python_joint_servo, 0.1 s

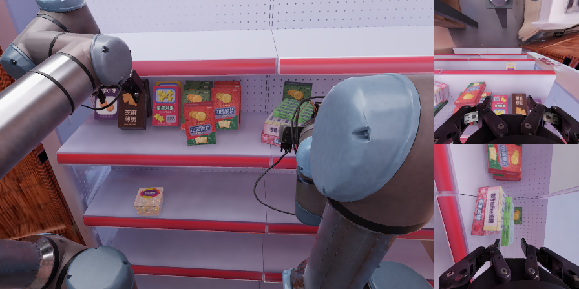R joints 91 -101 151 -217 -102 94, 443 -196 113, 95 -21 -24, 23 -5 97, 55. L joints 71 -126 113 -104 -82 -15, 377 333 206, 48 -1 -88, 2 100 -1, 87. Camera -344 -3 540, 83 10 -54, 9 -99 -4
right.servo_j([1.593, -1.759, 2.642, -3.781, -1.789, 1.635])
right.gripper.move(0.055)
left.servo_j([1.244, -2.204, 1.972, -1.809, -1.427, -0.270])
left.gripper.move(0.087)

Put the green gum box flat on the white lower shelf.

right.servo_j([1.577, -1.509, 2.595, -4.069, -1.792, 1.620])
left.gripper.move(0.088)
